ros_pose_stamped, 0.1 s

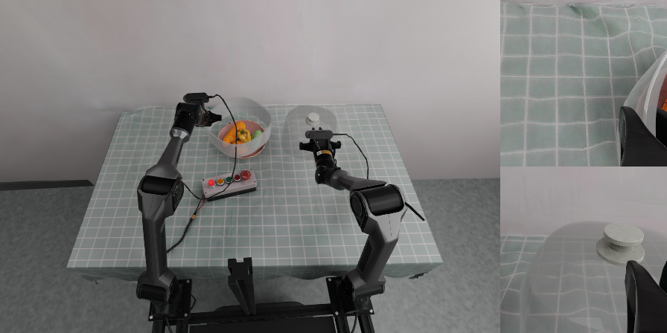R 510 -226 143, 99 -2 -15, -2 -100 1, 17. L 576 179 149, 60 -8 -80, -6 -100 5, 10. Camera -107 10 884, 54 1 -84, -2 -100 -2
right_pose: {position: {x: 0.5103, y: -0.2256, z: 0.1434}, orientation: {x: 0.758, y: -0.004, z: 0.652, w: 0.008}}
right_gripper: {position: 0.0172}
left_pose: {position: {x: 0.5758, y: 0.1786, z: 0.1494}, orientation: {x: 0.948, y: -0.021, z: 0.317, w: 0.035}}
left_gripper: {position: 0.0098}

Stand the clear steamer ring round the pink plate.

right_gripper: {position: 0.0179}
left_pose: {position: {x: 0.5773, y: 0.1735, z: 0.1573}, orientation: {x: 0.939, y: -0.024, z: 0.341, w: 0.041}}
left_gripper: {position: 0.0000}
